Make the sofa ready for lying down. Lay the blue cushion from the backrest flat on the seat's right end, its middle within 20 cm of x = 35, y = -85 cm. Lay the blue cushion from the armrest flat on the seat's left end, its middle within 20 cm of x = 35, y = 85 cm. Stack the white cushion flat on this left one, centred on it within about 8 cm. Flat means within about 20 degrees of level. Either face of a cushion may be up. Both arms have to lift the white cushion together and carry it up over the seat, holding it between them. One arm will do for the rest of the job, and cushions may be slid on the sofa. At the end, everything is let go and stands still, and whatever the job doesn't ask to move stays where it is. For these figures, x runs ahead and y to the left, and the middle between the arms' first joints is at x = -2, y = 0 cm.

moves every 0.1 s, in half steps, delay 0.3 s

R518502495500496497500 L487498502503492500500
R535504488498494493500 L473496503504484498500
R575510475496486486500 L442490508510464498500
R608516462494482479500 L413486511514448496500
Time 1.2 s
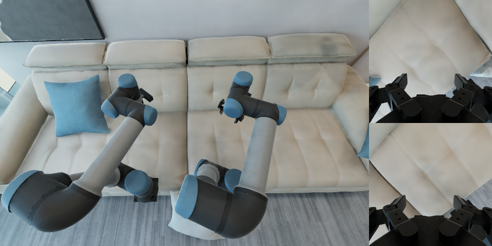C558 R560695377499600500577501436085 L437696378498600499574501433085

R650522448493474472500 L380480515518426495500
R680526438491468465500 L355478516521412494500
R704528429489464461500 L337474519524400494500
R719530424487462457500 L324472521527392494500
R726530419487462457500 L317470520527388494500
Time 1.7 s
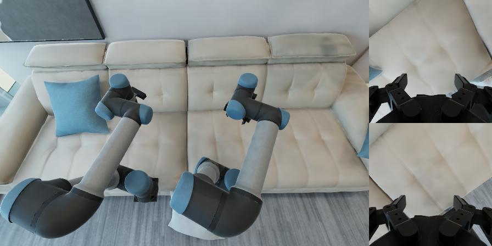C558 R574696372509600499582492443085 L426694380499600506588503453085

R730530418486460456500 L313470522528388493500
R731532416486460456500 L311472520528388490500
R731532416486460456500 L310474519529388488500
R731532416486460456500 L308480515531390482500
R730530415486460456500 L307486511533390478500
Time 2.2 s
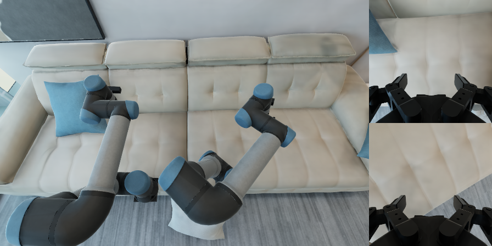C558 R608700362531595498587470461085 L400690384496598518600503507085

R730532415486460456500 L306494505536392471500
R730532415486460456500 L306498502538394466500
R729532416486460456500 L303502500540396463500
R729532416486460456500 L302506498543398460500
R727532418486460456500 L303508497543400460500
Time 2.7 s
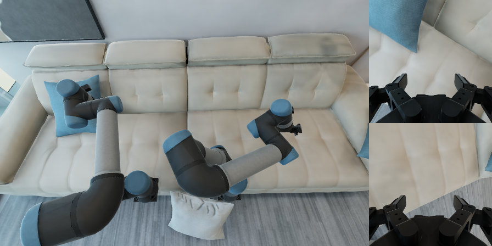C558 R643704351553585502584448482085 L372687386492595532579487559085

R729534419487460457500 L304508495543402460500
R728538426487464457500 L317508496542408462500
R728542435490468457500 L330508496537414464500
R729546449493474459500 L359508496531430471500
R731552461496480459500 L388506497524444476500
